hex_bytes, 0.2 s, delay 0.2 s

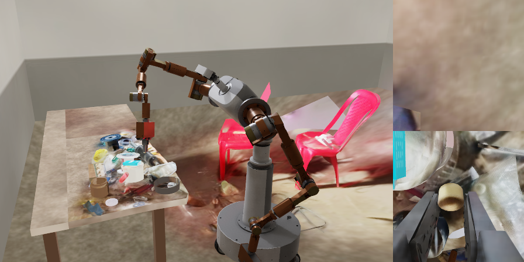R -276 736 1721, -2 95 -31, 24 31 92, 14. L 251 1314 1409, -15 99 -4, -31 -1 95, 84. Camera 884, 0 34 94, 100 0 0

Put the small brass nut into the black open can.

6AA6278BB83E8534C4FFF7FD7FE7FF80080080100F
